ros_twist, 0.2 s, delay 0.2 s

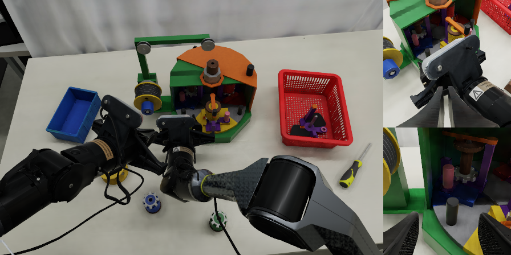R 395 44 77, 93 0 -37, -1 -100 -2, 53. L 274 99 211, 62 -45 -64, -59 -81 1, 0. Camera -6 8 716, 51 1 -86, -1 -100 -2

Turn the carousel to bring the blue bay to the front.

right_twist: {linear: {x: 0.000, y: 0.000, z: 0.000}, angular: {x: 0.00, y: 0.00, z: 0.00}}
right_gripper: {position: 0.053}
left_twist: {linear: {x: 0.001, y: 0.000, z: 0.004}, angular: {x: -0.01, y: -0.01, z: 0.00}}
left_gripper: {position: 0.000}
